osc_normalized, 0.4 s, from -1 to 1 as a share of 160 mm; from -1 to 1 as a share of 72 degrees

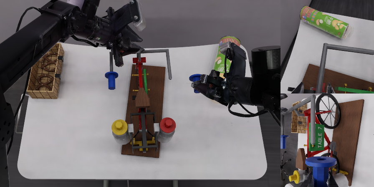R 316 -137 228, 40 66 -64, 3 -71 -71, 17. L 436 3 226, 10 -77 -63, -98 -17 5, 27. Camera 2 0 866, 42 0 -91, 0 -100 0

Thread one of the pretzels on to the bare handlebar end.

[0.340, -0.490, 0.114, 0.000, 0.000, 0.000, 1.00, 0.026, 0.301, 0.135, 0.014, 0.202, 0.404, 0.37]
